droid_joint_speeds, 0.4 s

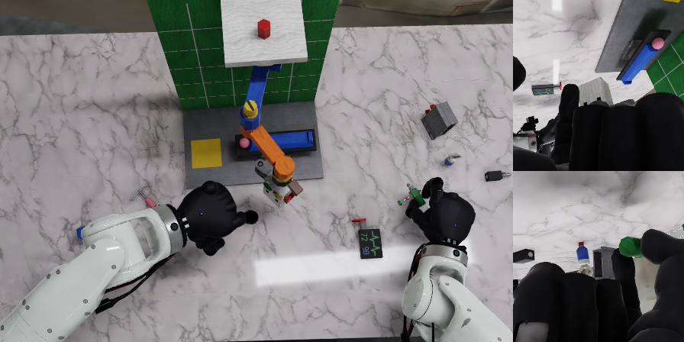R joints -97 -36 51 -92 -5 29 -44, 432 -359 58, 59 47 -65, -67 74 -6, 13, tips -11 -144 194, 1 -154 181, -30 -137 94, -13 -136 82, 2 -128 80. L joints 77 -48 -50 -113 66 -24 -20, 356 26 149, -18 -18 -97, 74 -68 -1, 43, tips -41 140 190, -29 184 186, -29 139 86, -18 136 76, 1 130 70. Camera 165 -24 1124, 29 0 -96, -2 -100 0

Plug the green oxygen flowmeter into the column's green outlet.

[0.00, 0.00, 0.00, 0.00, 0.00, 0.00, 0.00, 1.00, 0.000, 0.000, 0.000, 0.000, 0.000, 0.000, 0.000, 0.000, 0.000, 0.000, 0.000, 0.000, 0.000, 0.000, 0.000, -0.33, -0.08, -0.01, 0.59, -0.46, -0.34, 0.19, 0.57, 0.000, 0.000, 0.000, 0.000, 0.000, 0.000, 0.000, 0.000, 0.000, 0.000, 0.000, 0.000, 0.000, 0.000, 0.000]
